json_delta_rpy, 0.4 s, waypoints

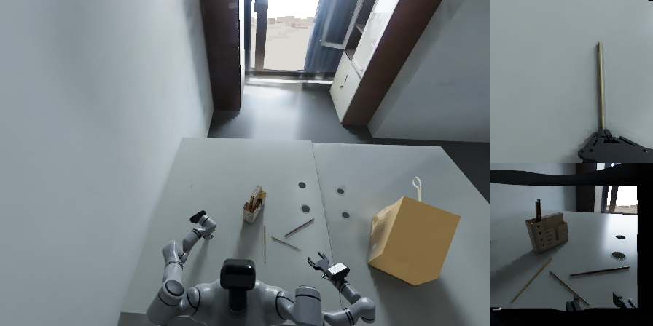R 246 -398 156, 75 36 -55, 42 -91 -2, 62. L 403 232 9, 16 14 -98, 62 -79 -1, 3. Camera -64 -30 1349, 63 2 -78, 3 -100 0

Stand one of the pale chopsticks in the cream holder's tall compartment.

{"left": {"position": {"x": -0.9, "y": -1.3, "z": 28.1}, "rotation": {"roll": -0.7, "pitch": -0.1, "yaw": 0.0}, "grip": 0.00}}
